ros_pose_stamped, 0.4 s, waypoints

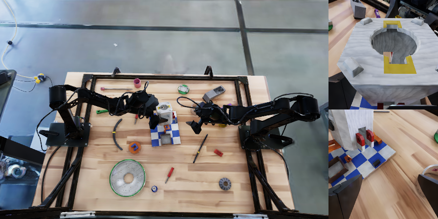R 81 -140 87, 31 66 -69, 83 -54 -14, 80. L 86 6 104, 2 -87 -50, -91 -22 34, 74. Camera -314 6 1024, 42 0 -91, 1 -100 1
right_pose: {position: {x: 0.0814, y: -0.1399, z: 0.0872}, orientation: {x: -0.820, y: -0.414, z: -0.311, w: 0.244}}
right_gripper: {position: 0.0798}
left_pose: {position: {x: 0.0862, y: 0.0055, z: 0.1038}, orientation: {x: 0.729, y: -0.466, z: 0.282, w: 0.414}}
left_gripper: {position: 0.0739}

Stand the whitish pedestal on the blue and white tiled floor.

right_pose: {position: {x: 0.0806, y: -0.1393, z: 0.0865}, orientation: {x: -0.818, y: -0.413, z: -0.313, w: 0.250}}
left_pose: {position: {x: 0.0762, y: 0.0074, z: 0.0918}, orientation: {x: 0.687, y: -0.526, z: 0.308, w: 0.397}}
left_gripper: {position: 0.0324}
